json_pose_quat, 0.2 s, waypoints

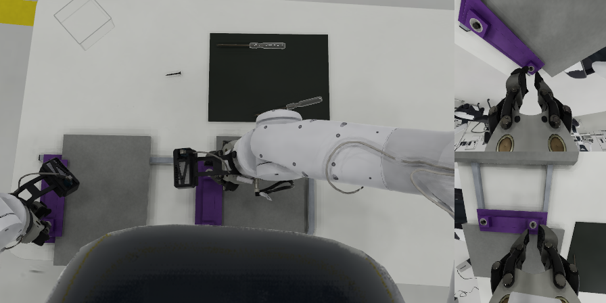R 323 37 63, -8 43 -90, 99 15 -1, 16. L 184 358 72, 0 -1 -100, -64 -77 1, 11. Camera 183 0 1062, 18 2 -98, 10 -100 0
{"right": {"position": [0.323, 0.037, 0.063], "rotation": [0.175, -0.637, -0.737, -0.142], "gripper": 0.016}, "left": {"position": [0.184, 0.358, 0.072], "rotation": [0.004, 0.941, -0.339, 0.001], "gripper": 0.011}}

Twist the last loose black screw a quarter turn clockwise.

{"right": {"position": [0.321, 0.046, 0.070], "rotation": [0.077, -0.643, -0.759, -0.064], "gripper": 0.017}}
